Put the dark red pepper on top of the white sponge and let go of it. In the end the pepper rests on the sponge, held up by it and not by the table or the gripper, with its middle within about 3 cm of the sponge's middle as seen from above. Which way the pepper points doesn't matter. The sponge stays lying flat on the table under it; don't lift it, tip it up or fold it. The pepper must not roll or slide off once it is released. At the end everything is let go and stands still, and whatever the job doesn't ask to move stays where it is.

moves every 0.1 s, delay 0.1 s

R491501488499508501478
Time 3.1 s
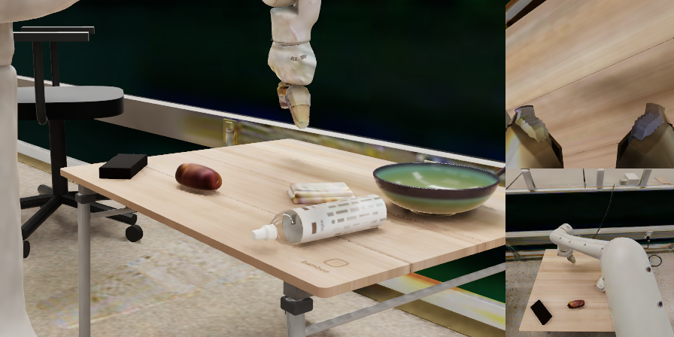C513 R524560628505598520519518404118e507458530

R482501476498515502478
R488498481498510501489
R490497481499508501500
R483499476499510501500
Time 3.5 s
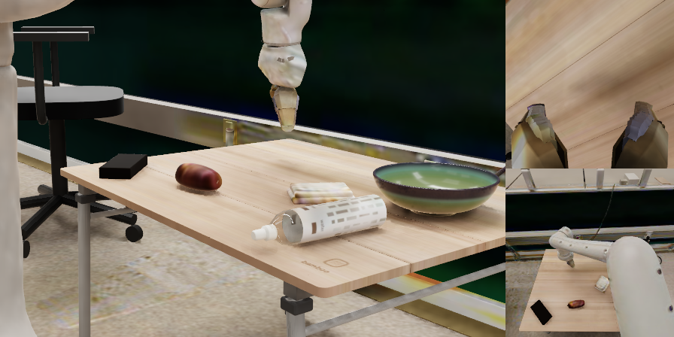C513 R518561621505599516503516401096e507455525

R481499471498510501500
R488498479499507501500
R488498479499508501500
R483499474499510501500
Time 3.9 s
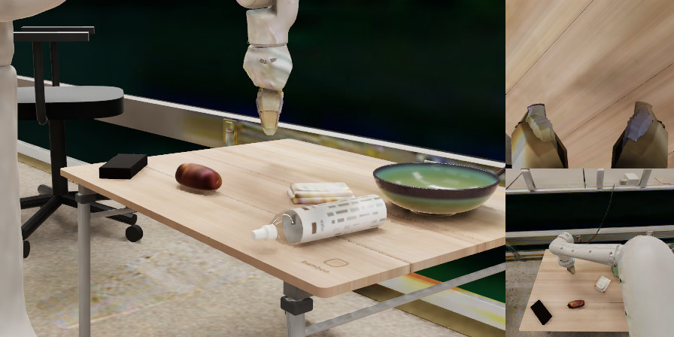C513 R510562611505599513490513401096e508452519

R481499471499511501500
R488499480499508500500
R488499480499507500500
R482499475499510501500
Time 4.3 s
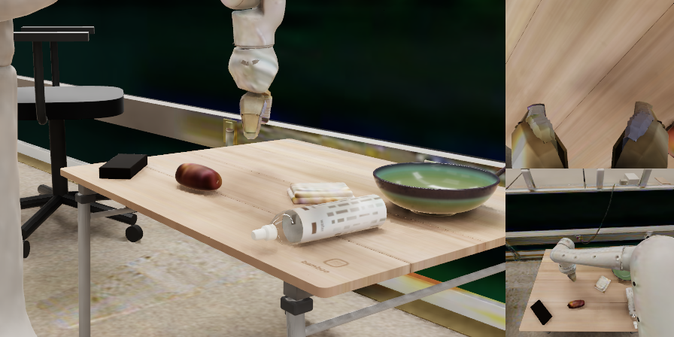C513 R504562602505599510477511403096e508449514

R481499471499511502500
R488499480499507501500
R487499479499507501500
R481499475498510501500
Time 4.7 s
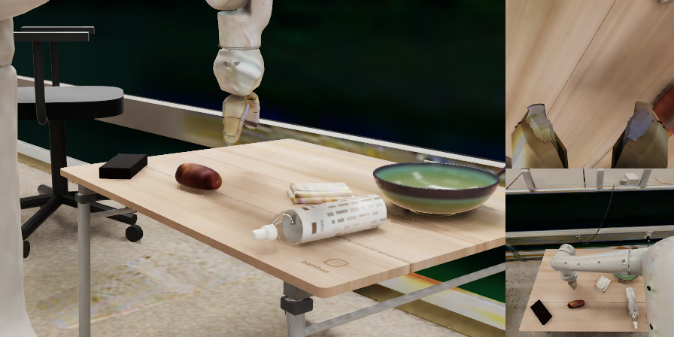C513 R496562592504600507463509408096e508446507

R480500471498511501500
R487499480499507501500
R487500479499508501500
R483501476499510502500
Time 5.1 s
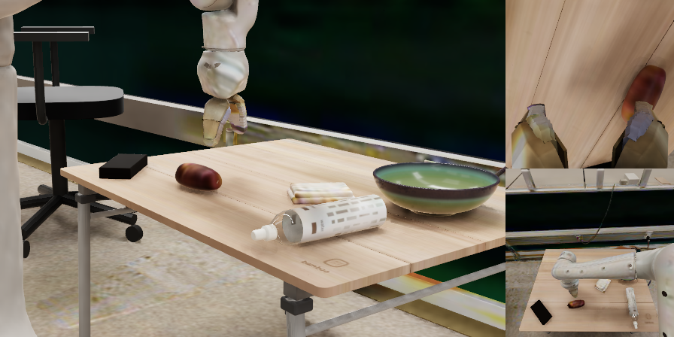C513 R489563582504600504450506413096e507444502

R483501476499509502500
R487500481499508501500
R492500489499504500500
R494501491499504500500
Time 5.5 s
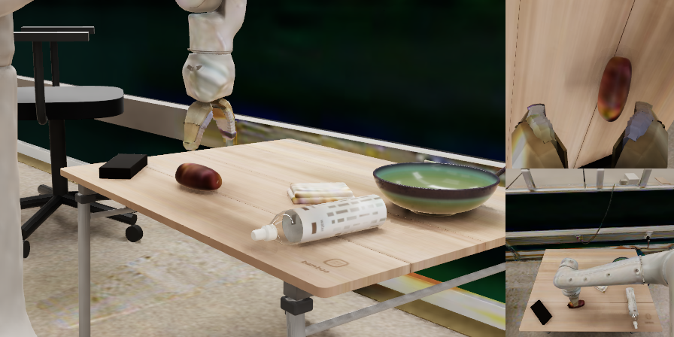C513 R483564574502600502440503420096e507442498

R493502491499506501500
R494502491500505501500
R494502493500504501500
R496502494499504501500
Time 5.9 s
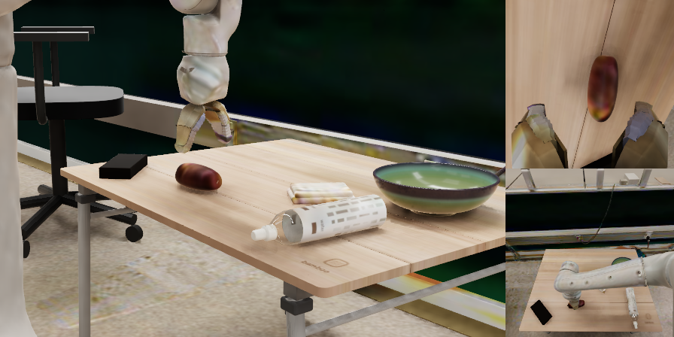C513 R480565571501600501434502425096e507442497

R496501495500503500500
R496502494500503500500
R496502495500503501500
R497501496500503501500
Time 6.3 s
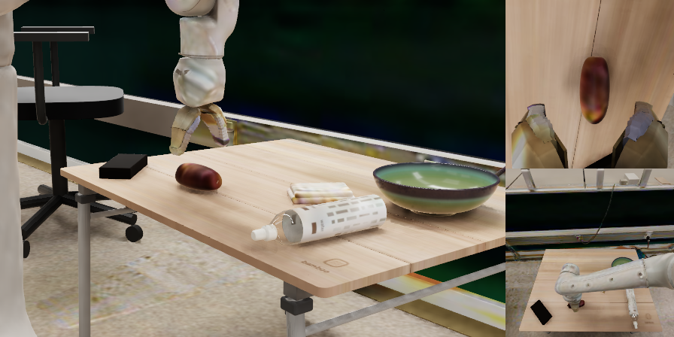C513 R479565568501600500431501428096e507442496

R497501497
R498501498
hold
hold
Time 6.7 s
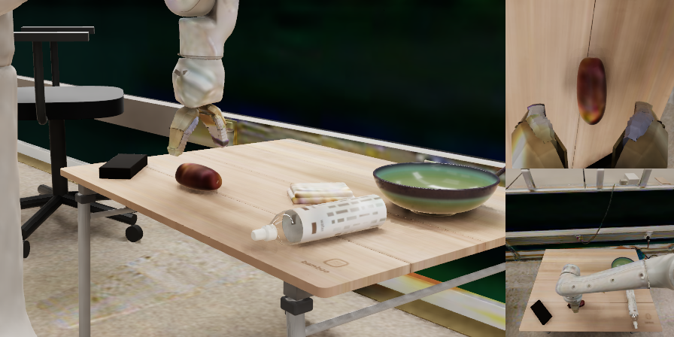C513 R478565568500600500429501429096e507443495

hold
R498514499
R498528498
R499534497
R498532498
R498519499499500500460
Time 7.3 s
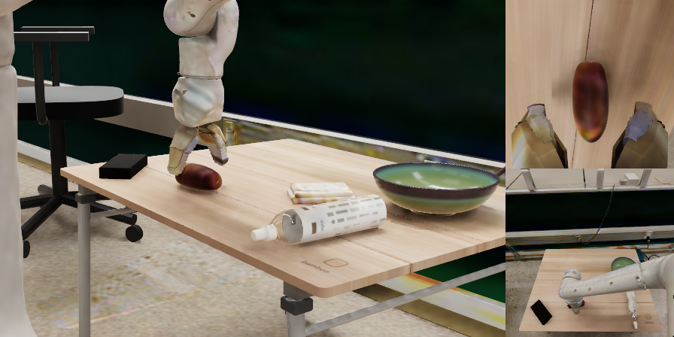C513 R478575567500600501429501430096e509448498

R499507500499500500460
R501501501500500500460
R501501500500500499460
R501501500500500499460
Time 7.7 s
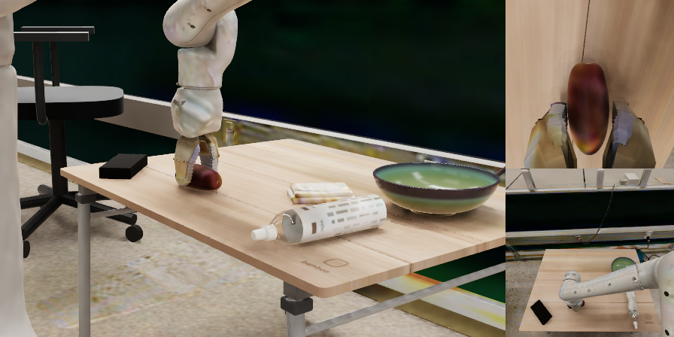C513 R477578567500600500429500430047e510451499

R501500500500499500460
R501500500500500500460
R501500500500501500460
R502489499
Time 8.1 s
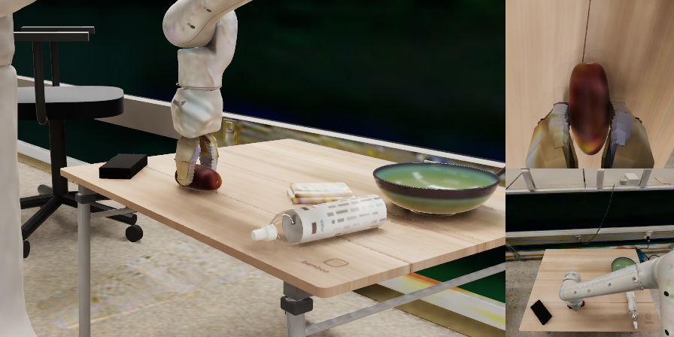C513 R477578567500600500429500430044e510450499

R503477499
R511462499
R517455497
R514470499
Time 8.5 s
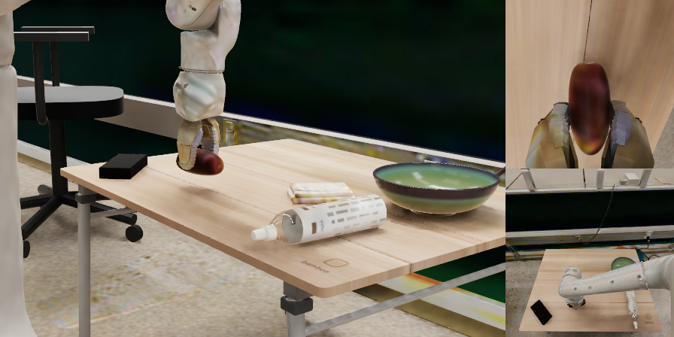C513 R478571566499600499429499429044e508446496

R507488500
R500497500
R500498501
R500498501
R499498501
R499498501
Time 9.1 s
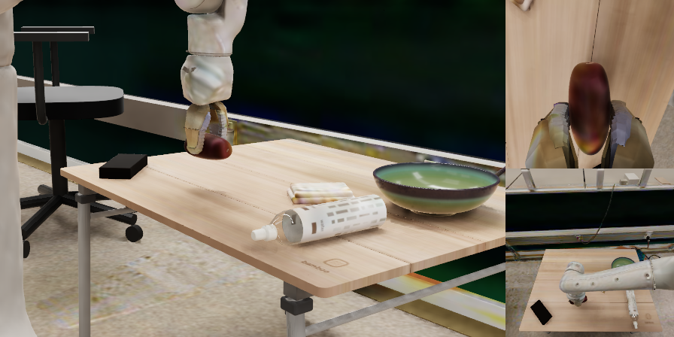C513 R482564566500600500429500430044e506441491

hold
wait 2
R513500496
R527500492
R536501488
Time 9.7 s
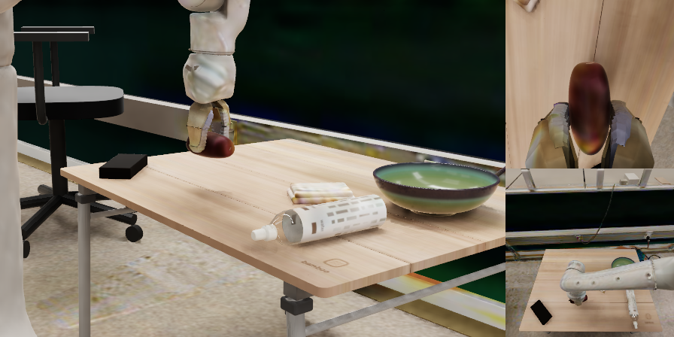C513 R485563565500600501429500429044e506441490

R536501488
R535501489
R535502488
R535503488
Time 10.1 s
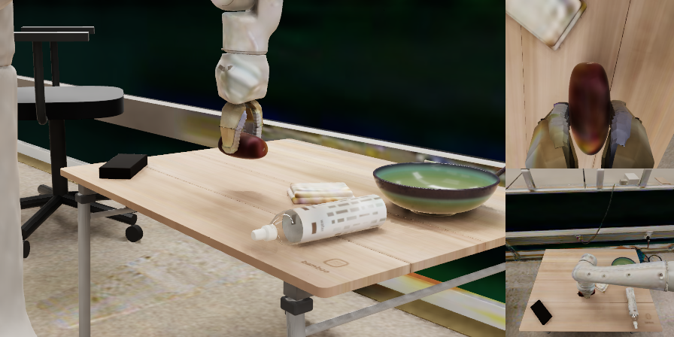C513 R499563562500600501429501429044e507441484

R534503488
R534504488
R535505488
R534505488
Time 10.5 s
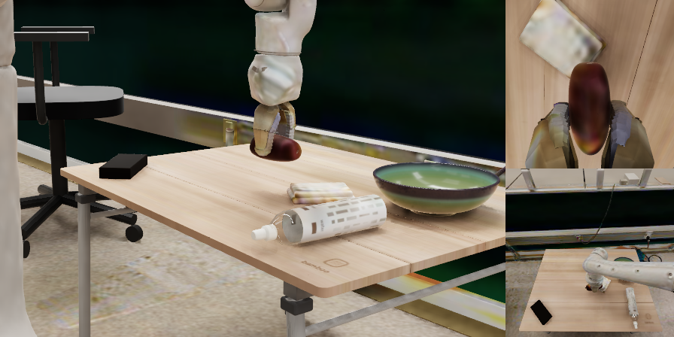C513 R513563558501600501429501429043e507442479

R531510489
R527514490
R521515491
R517513493
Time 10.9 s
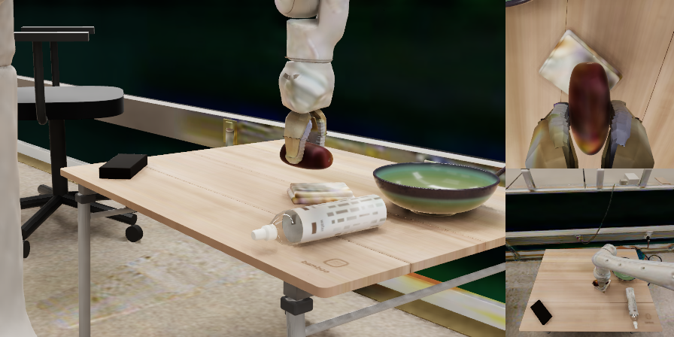C513 R525566554500600501429501430043e509445477

R510509496
R506510497
R505511498
R505512497
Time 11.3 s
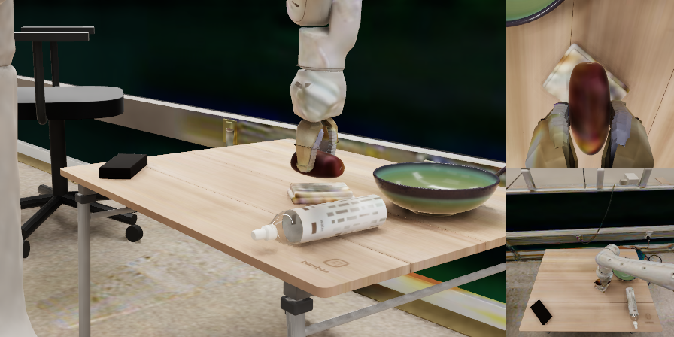C513 R529569552500600500429500430043e510448477

R504510498
R503509499
R503508499
R503508499
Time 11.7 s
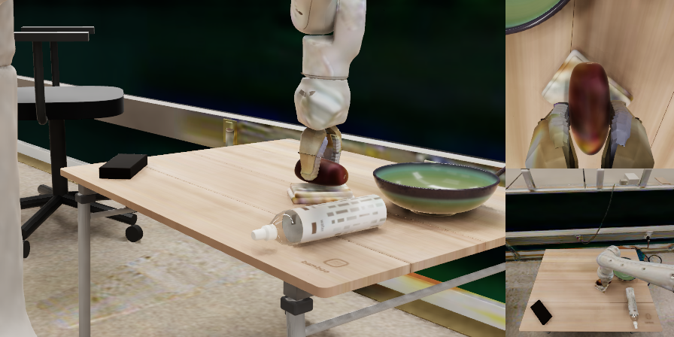C513 R531572552500600500428500430043e511449478

R503508499
R502507500
R501504500
R501503500
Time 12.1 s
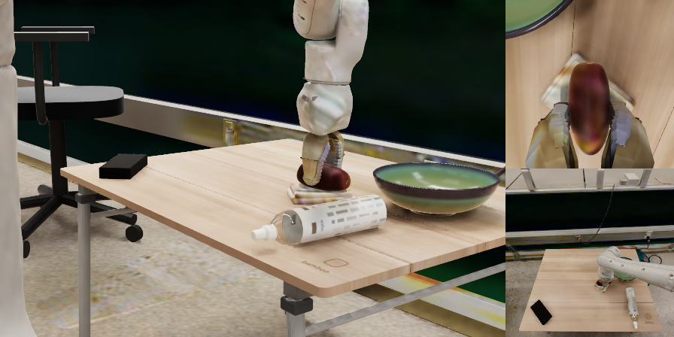C513 R532574551500600500428500430043e511451478

R501502500
R501502500
R500502500
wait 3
R500501500500500500534
R500501500500500500534
R500500500499500500528
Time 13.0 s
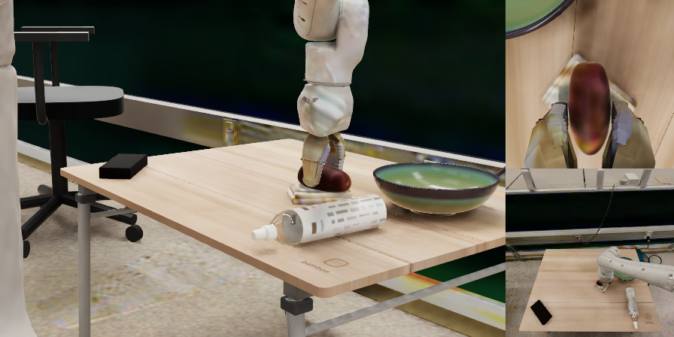C513 R532575551500600500429500430048e512451478

R500500500500500500508
hold
hold
hold
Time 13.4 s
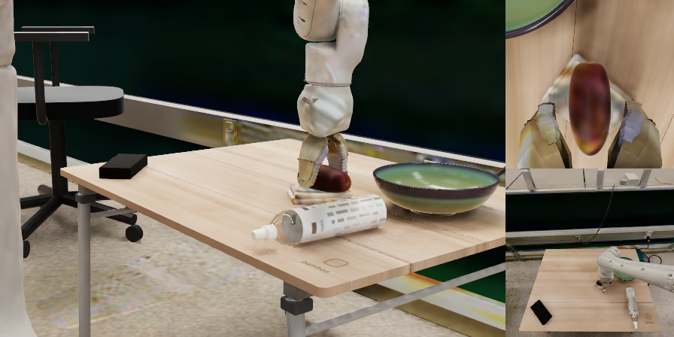C513 R532575552500600500429500430076e512451478

R500481500
R500463500
R502446501
R502440501
R503461501
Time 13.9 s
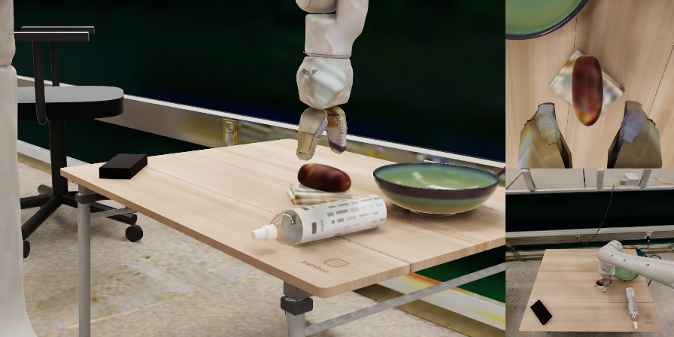C513 R531561551499600500429499430076e508444476

R504484501
R501497499
hold
hold
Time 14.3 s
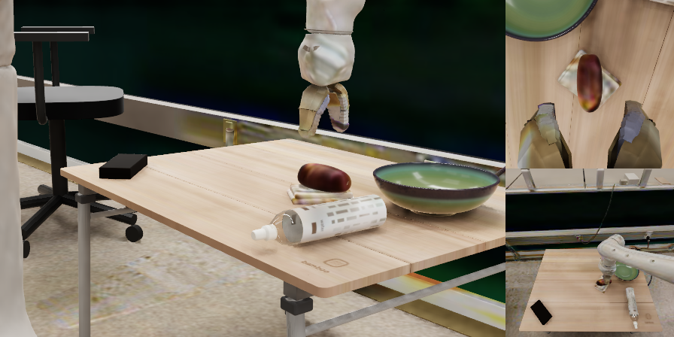C513 R532554551500600500429500430076e506440474

hold
hold
hold
hold
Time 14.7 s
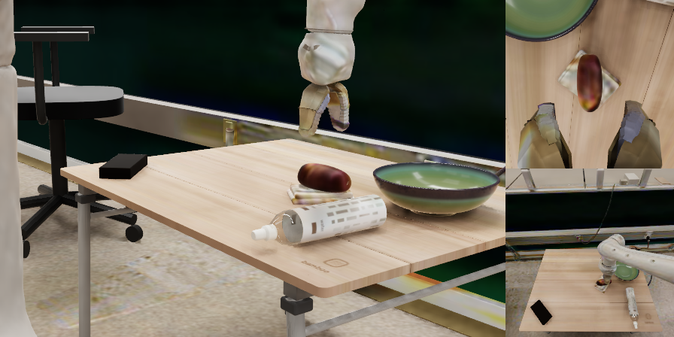C513 R532554551500600500429500430076e506440474

hold
hold
hold
hold
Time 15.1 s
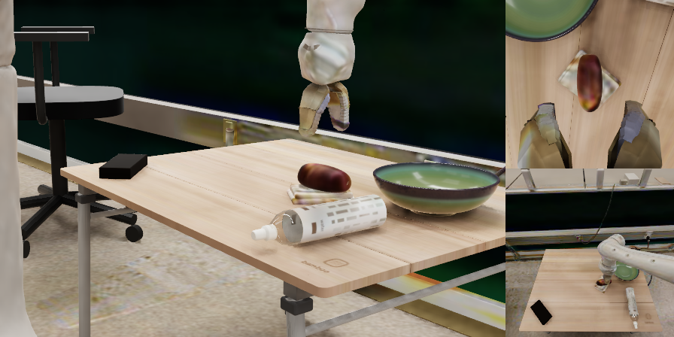C513 R532554551500600500429500430076e506440474

hold
hold
hold
hold
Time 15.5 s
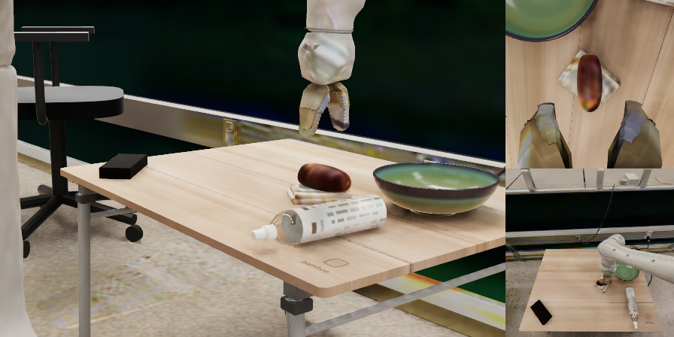C513 R532554551500600500429500430076e506440474

done
